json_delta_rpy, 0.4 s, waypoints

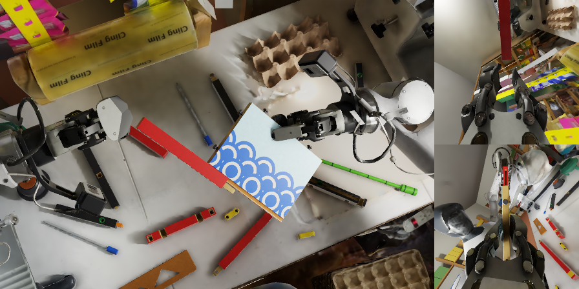R 399 -186 314, 9 98 16, 47 10 -88, 13. L 496 33 401, 6 -99 -10, 51 12 -85, 21. Camera 200 2 1063, 28 -12 -95, -39 -92 0

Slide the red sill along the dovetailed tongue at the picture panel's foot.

{"right": {"position": {"x": -0.2, "y": 0.1, "z": 0.0}, "rotation": {"roll": 0.0, "pitch": 0.1, "yaw": -0.1}, "grip": 0.00}, "left": {"position": {"x": 5.2, "y": -6.4, "z": 0.4}, "rotation": {"roll": 0.0, "pitch": 0.0, "yaw": -0.1}, "grip": 0.00}}
